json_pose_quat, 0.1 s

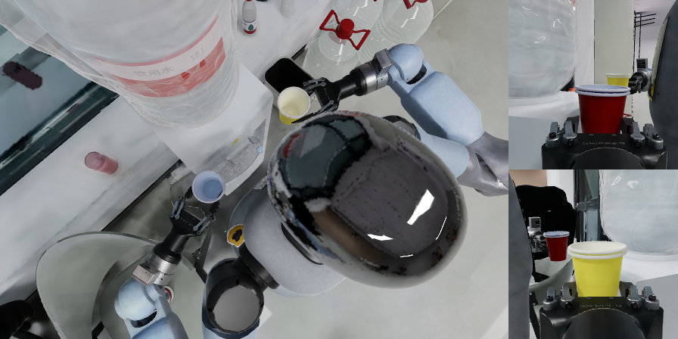R 199 -174 840, 39 91 -15, 92 -40 1, 61. L 199 110 838, 24 -97 -1, -97 -24 -2, 58. Camera 75 80 1467, 13 -12 -98, -70 -71 0
{"right": {"position": [0.199, -0.174, 0.840], "rotation": [0.354, -0.630, -0.421, -0.548], "gripper": 0.061}, "left": {"position": [0.199, 0.110, 0.838], "rotation": [0.429, 0.556, -0.441, 0.558], "gripper": 0.058}}

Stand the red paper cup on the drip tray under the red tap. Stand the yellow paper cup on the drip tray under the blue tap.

{"right": {"position": [0.196, -0.172, 0.784], "rotation": [0.322, -0.656, -0.370, -0.573], "gripper": 0.059}, "left": {"position": [0.195, 0.108, 0.783], "rotation": [0.381, 0.598, -0.378, 0.596], "gripper": 0.056}}
